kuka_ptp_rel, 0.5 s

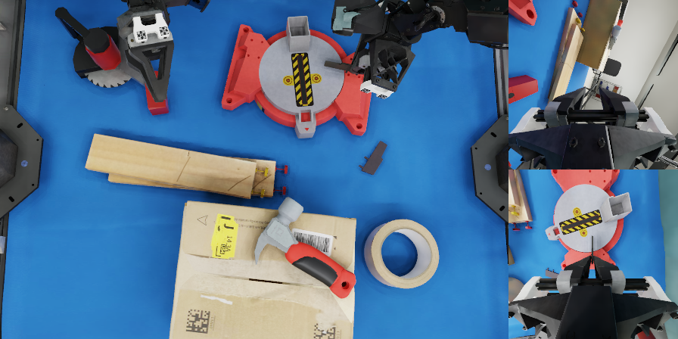R joints -36 -2 41 16 32 -28, 169 -169 76, 6 31 -95, 98 -20 0, 3. L joints 47 21 22 -57 96 39, 87 148 153, -90 -27 -33, -25 -31 92, 29. Camera -178 7 784, 23 0 -97, 2 -100 1

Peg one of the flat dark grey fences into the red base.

R: PTP_REL {A1 0.01, A2 0.07, A3 -0.03, A4 -0.03, A5 0.02, A6 0.02}
R: GRIP(0.0)
L: GRIP(29.6)
